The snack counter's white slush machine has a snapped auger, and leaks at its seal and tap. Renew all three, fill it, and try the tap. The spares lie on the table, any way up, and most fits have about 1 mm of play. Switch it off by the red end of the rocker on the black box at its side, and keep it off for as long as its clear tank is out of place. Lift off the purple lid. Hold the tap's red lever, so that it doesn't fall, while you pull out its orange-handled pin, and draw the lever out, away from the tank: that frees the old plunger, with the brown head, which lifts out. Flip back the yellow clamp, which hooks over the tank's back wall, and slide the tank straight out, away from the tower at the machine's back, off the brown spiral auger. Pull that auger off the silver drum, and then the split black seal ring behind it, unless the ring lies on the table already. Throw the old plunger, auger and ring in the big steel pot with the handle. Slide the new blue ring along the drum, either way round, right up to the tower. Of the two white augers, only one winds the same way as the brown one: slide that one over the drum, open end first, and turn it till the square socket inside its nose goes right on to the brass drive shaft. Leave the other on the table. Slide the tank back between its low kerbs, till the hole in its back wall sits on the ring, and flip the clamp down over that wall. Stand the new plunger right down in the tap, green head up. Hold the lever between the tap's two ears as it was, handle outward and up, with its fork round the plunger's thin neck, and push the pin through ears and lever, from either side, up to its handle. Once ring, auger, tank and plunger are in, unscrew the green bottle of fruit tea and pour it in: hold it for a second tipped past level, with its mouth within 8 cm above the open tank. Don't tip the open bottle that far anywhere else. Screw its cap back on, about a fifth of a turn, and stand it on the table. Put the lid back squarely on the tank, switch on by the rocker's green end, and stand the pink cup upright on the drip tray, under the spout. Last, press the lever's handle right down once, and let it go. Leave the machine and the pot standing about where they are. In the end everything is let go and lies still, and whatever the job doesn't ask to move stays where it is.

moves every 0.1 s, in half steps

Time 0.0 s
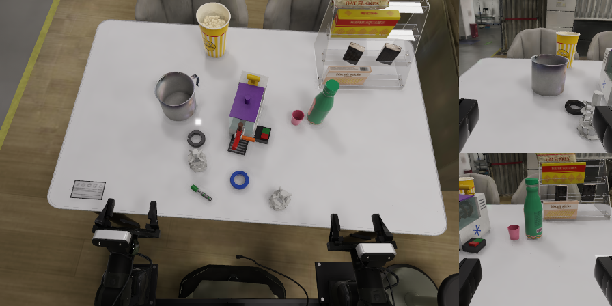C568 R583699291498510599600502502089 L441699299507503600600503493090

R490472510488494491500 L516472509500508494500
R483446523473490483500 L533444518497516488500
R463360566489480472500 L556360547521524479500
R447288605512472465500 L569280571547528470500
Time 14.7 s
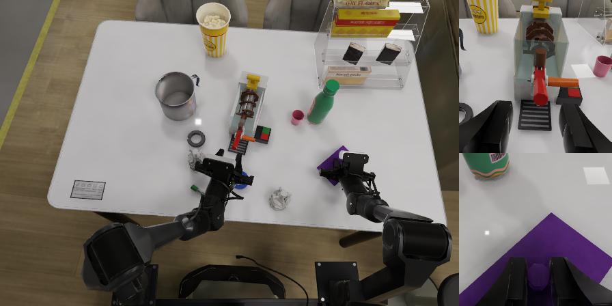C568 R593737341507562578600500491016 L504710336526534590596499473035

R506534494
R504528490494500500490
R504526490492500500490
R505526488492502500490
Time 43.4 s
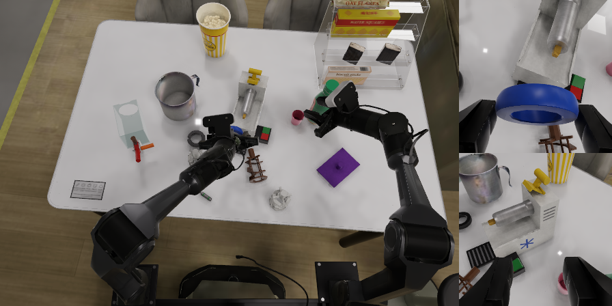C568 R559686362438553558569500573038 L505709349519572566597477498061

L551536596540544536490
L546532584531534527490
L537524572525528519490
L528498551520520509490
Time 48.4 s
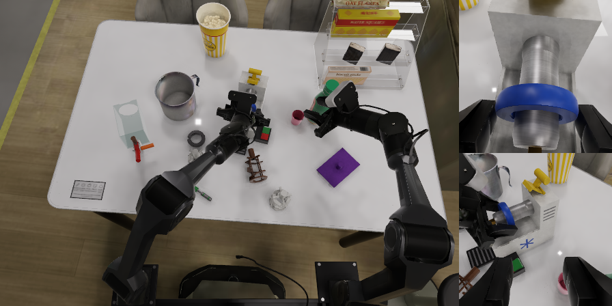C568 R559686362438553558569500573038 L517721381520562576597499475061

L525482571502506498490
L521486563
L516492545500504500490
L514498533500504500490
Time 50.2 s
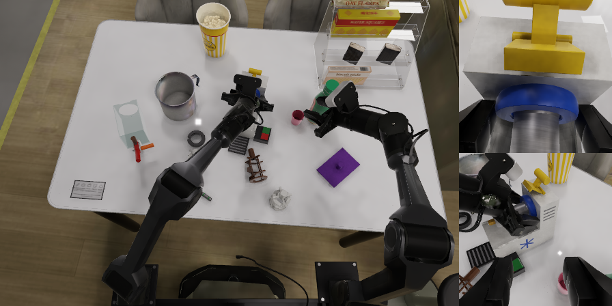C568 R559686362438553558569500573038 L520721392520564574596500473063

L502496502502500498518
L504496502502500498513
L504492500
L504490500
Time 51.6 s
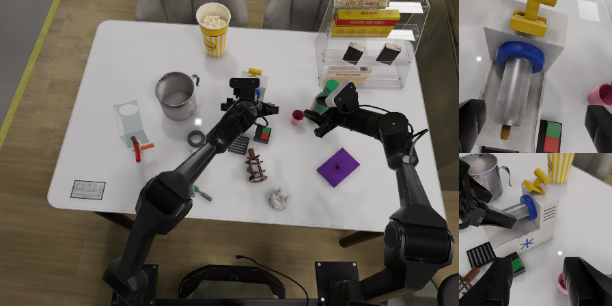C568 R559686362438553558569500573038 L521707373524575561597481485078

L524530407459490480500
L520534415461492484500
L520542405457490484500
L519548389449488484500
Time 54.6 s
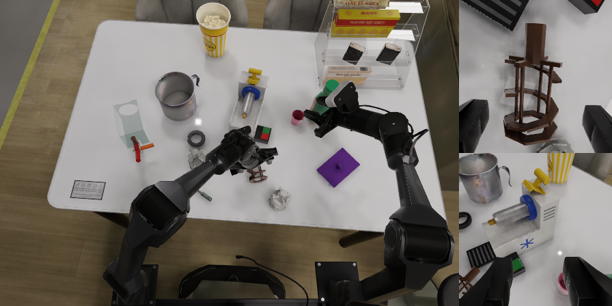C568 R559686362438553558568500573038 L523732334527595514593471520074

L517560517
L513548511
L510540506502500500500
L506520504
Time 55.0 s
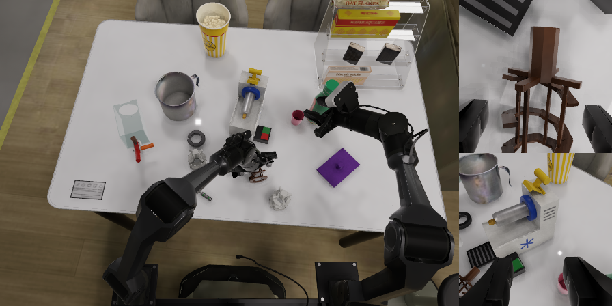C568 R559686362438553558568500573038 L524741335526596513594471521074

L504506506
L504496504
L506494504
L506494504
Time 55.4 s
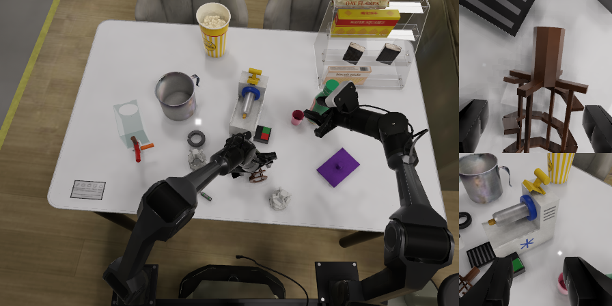C568 R559686362438553558568500573038 L524742335526596513594472521074

L504492504
L504494504
L504494502
L502494502
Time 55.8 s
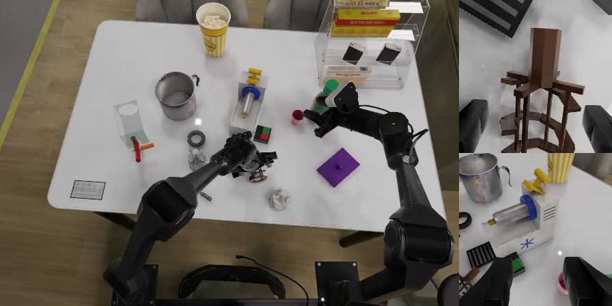C568 R559686362438553558568500573038 L524742335527595514593471521074

L502496502
L500496502
L500496502
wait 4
L500498500500500500471
L500498500500500498471
L500498500500500498484
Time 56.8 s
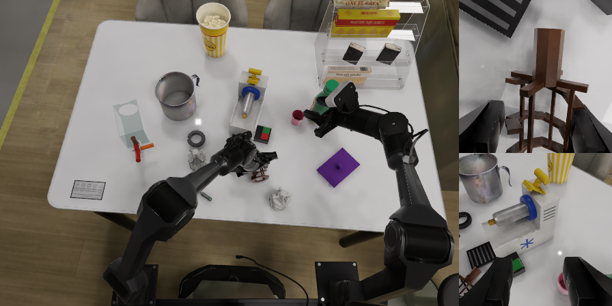C568 R559686362438553558568500573038 L525742335527595514593471521048

hold
hold
hold
L494474502498500500500
L490448502498500502500
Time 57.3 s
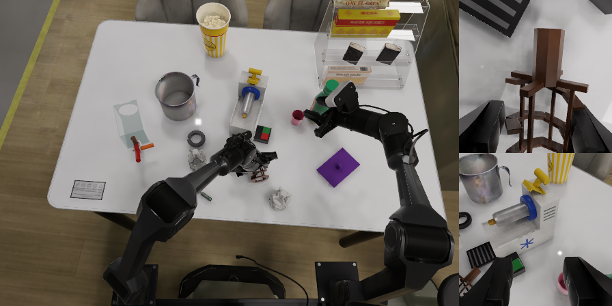C568 R559686362438553558568500573038 L524740335527595514593471520048

L459428532512498509500
L433418561525496515500
L410420596541494518500
L399422615549492520500
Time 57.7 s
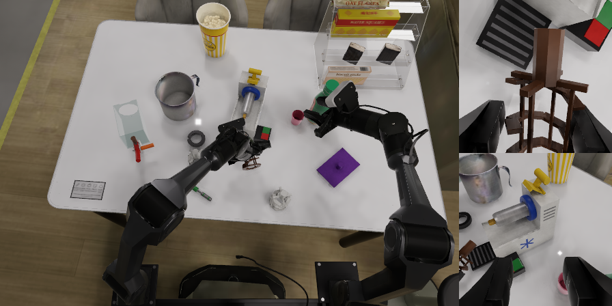C568 R559686362438553558568500573038 L515728344521594527595474517048

L395424617549492522500
L395424615549492522500
L393424609549494524500
L393422609549494524500
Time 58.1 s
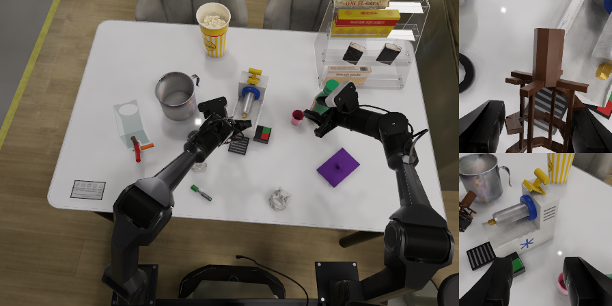C568 R559686362438553558568500573038 L501719359511588546597480516048

L393418609549496526500
L391418607549496526500
L393416607549496528500
L393412609551496526500
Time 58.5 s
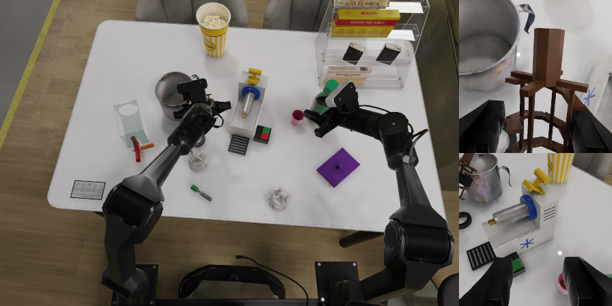C568 R559686362438553558568500573038 L481708376497574567598490515048

L393418609551496528500
L391426609551496528500
L400462597545496528500
L410500586537496526500
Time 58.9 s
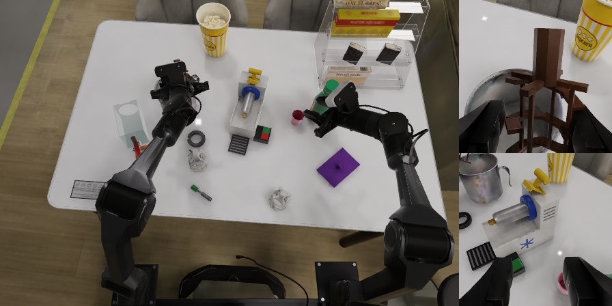C568 R559686362438553558568500573038 L464699391486555582598497518048

L441534559525496521500
L464556536513498515500
L483566517506498506500
L496566508502500500500
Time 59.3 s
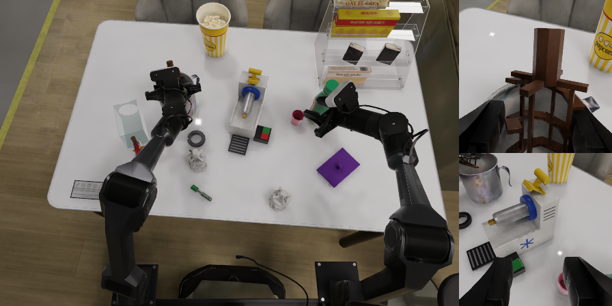C568 R559686362438553558568500573038 L458709396483550585598499520048

L496542506
L492516506
L488496507502498508500
L486490507504496510500
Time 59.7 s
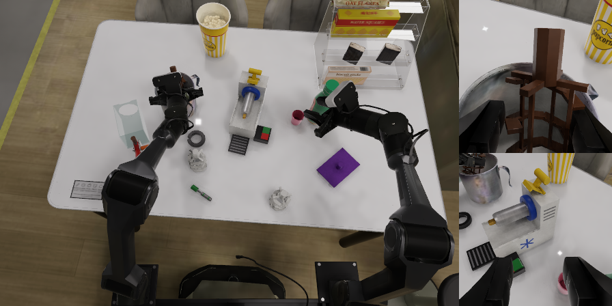C568 R559686362438553558568500573038 L460714396486551585598495519048

L486490507504496510500
L486490507504496510500
L486492505502496510500
L488492505502496506500
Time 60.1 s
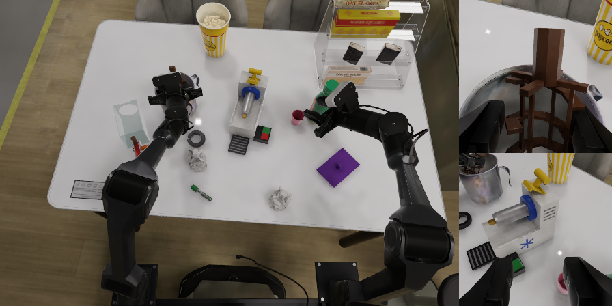C568 R559686362438553558568500573038 L459714396484550585598498519048

L492492504
L496494502
hold
hold
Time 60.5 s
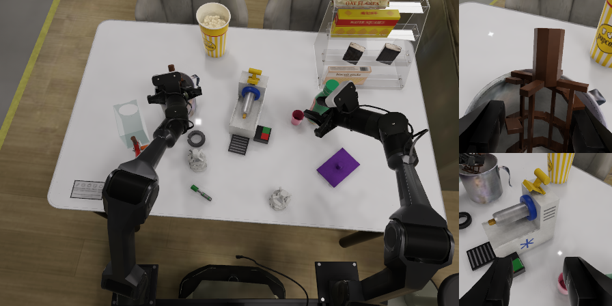C568 R559686362438553558568500573038 L458713396483549585598499520048

hold
hold
L500500500500500500525
L500500500500500500525
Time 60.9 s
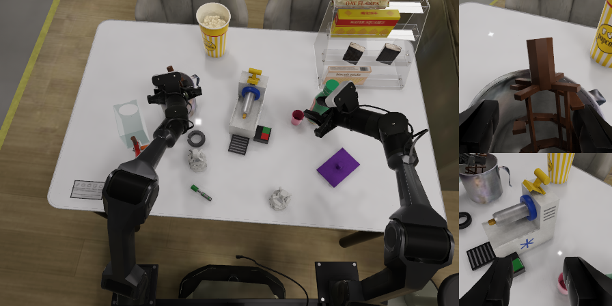C568 R559686362438553558568500573038 L458713396483549585598499520064

L500500500500500500515
hold
hold
hold
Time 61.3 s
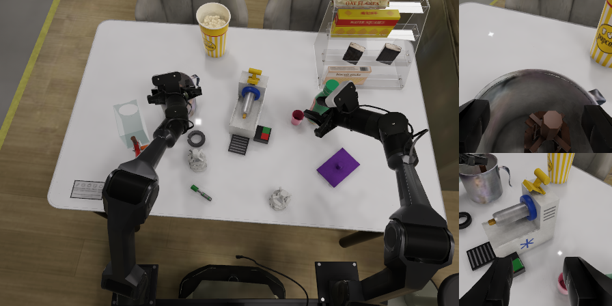C568 R559686362438553558568500573038 L458713396483549585598499520072

hold
L503474486
L509450474498500500500
L510436457495490480500
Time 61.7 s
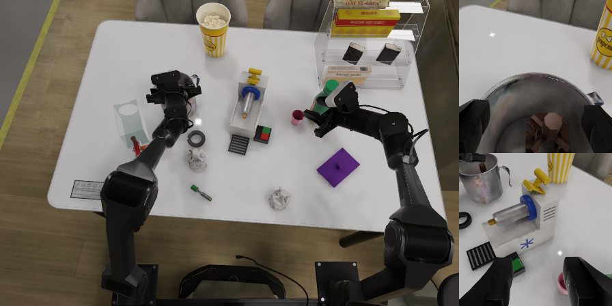C568 R559686362438553558568500573038 L458711396482549585598500520072

L515434445490480458500
L525454441485474439500
L537472440481472427500
L543490442482474421500
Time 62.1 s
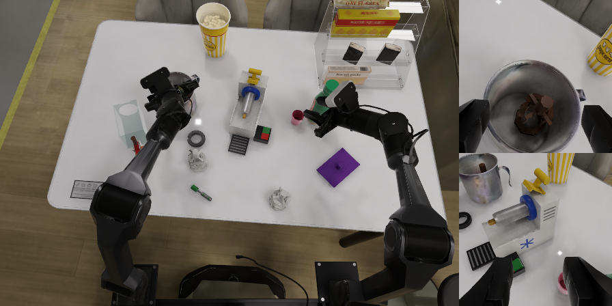C568 R559686362438553558568500573038 L459702385483562577587473541072

L548498446484476419500
L550500454490478416500
L552502460494476412500
L546506462494472412500
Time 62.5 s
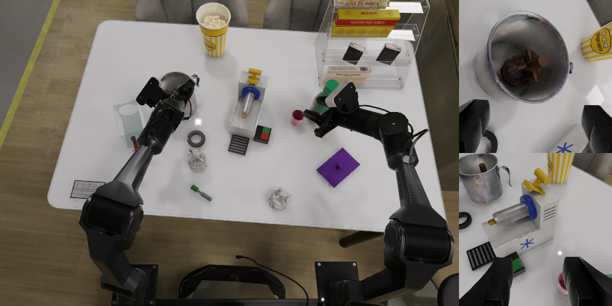C568 R559686362438553558568500573038 L465702376496572570566449556072

L544502466496468412500
L541496470496464412500
L537492472496460412500
L531486477496456414500
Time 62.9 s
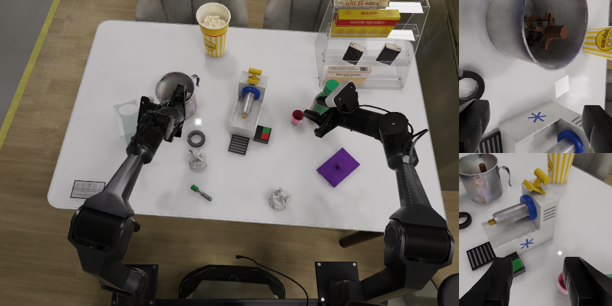C568 R559686362438553558568500573038 L470702367515575564522434572072

L527484481496454414500
L521482483494450414500
L513484485492448416500
L509496480488444418500
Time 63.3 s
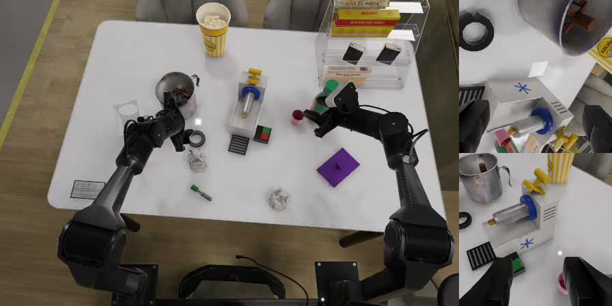C568 R559686362438553558568500573038 L473700360529572563478441578072

L505506474482442421500
L502530462474442423483
L500548452466442423483
L501560436461448432479
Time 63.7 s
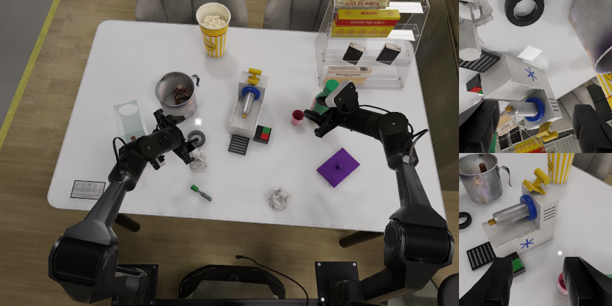C568 R559686362438553558568500573038 L475704350539570559442469575054

L500564424459454440487
L499552432466464454492
L499542440470470461500
L501530468481478475500
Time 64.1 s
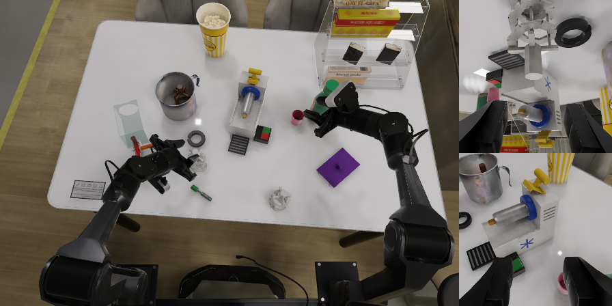C568 R559686362438553558568500573038 L475709337545570555428492569043

L500524490485482483500
L498522504489484486500
L498522506489484488500
L498522506489486488500
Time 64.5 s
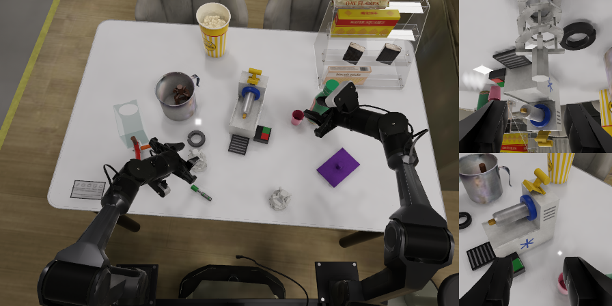C568 R559686362438553558568500573038 L475709336546570554427495568043

L498522506489486488500
L498520508492488490500
L498516508494490494500
L498512506496494498500
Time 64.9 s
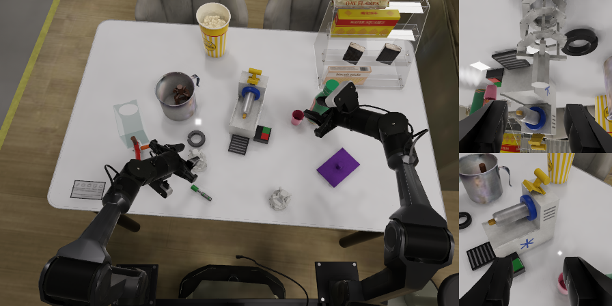C568 R559686362438553558568500573038 L475710336546570554424500565043

L498506502
hold
hold
hold
L509520512502500500500
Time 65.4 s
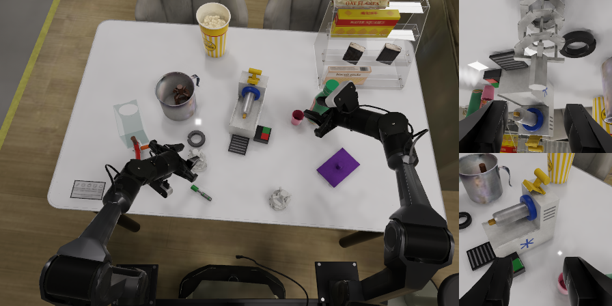C568 R559686362438553558568500573038 L475711337546570554423501563043

L517540523502500502500
L523552527
L531550525504504502500
L527540519
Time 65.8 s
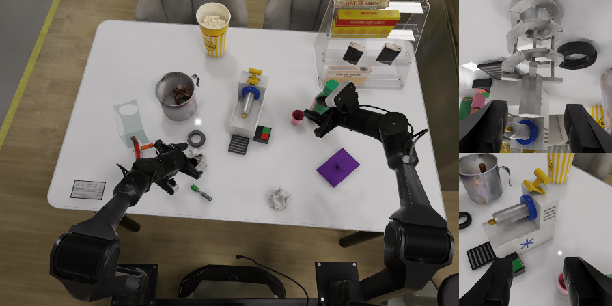C568 R559686362438553558568500573038 L477719341543571556421500561043

L523532517502504500500
L516516507
L514502501502506498500
L514490497504508498500
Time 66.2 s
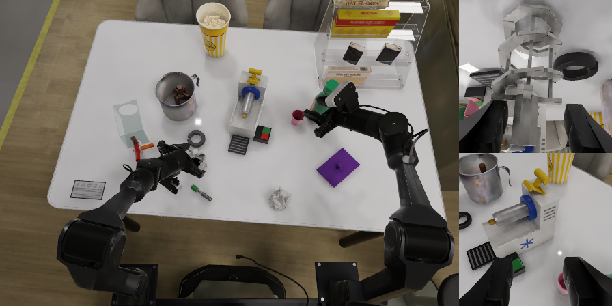C568 R559686362438553558568500573038 L478725344542572556420500560043

L514488497504510498500
L514488495504510498500
L514488495504508498500
L514490495504508498500
